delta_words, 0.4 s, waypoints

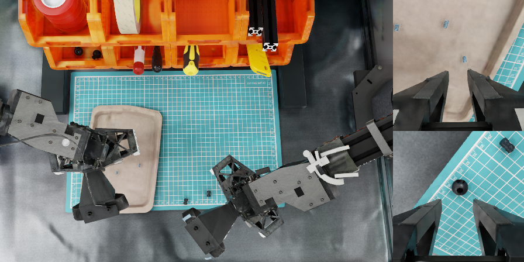R 111 760 13, 1 100 0, -62 0 79, 28. L -160 752 92, 0 100 3, -97 1 -25, 15. Camera 800, 3 98 18, 100 -3 0

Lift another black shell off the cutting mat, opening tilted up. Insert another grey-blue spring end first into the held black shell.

R right 0 tipaway 0 close 1 L left 4 down 7 near 1 tipnear 2 cw 2 tipleft 1 open 1
